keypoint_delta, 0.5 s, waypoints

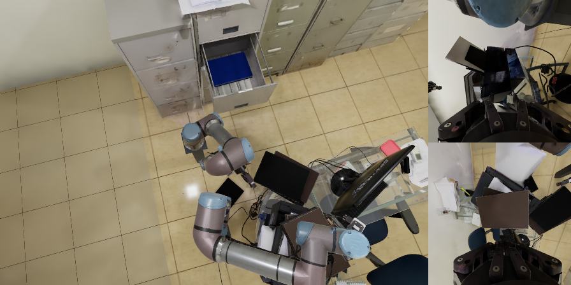R 504 971 -182, 33 93 -16, -25 25 93, 1. L 241 1383 61, 61 14 -78, -8 99 11, 51. Camera 2306, 0 97 24, 100 0 0

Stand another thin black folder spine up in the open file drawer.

R500500500499502505501500496 L540537544507474491495463505
